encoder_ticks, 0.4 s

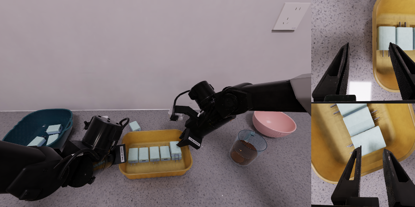R joints 28 127 -99 32 18 -38, 404 -61 91, 15 46 -88, 94 -35 -3, 26. L joints -35 106 -47 -13 23 -31, 362 157 95, 65 -5 -76, 7 -99 13, 54. Camera 120 31 489, 77 -1 -64, -1 -100 0
2364,3492,926,2412,2247,1615,26,1653,3251,1517,1899,2307,1691,54

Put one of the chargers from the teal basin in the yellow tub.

2388,3431,1025,2330,2175,1756,26,1785,3212,1459,1976,2225,1780,60
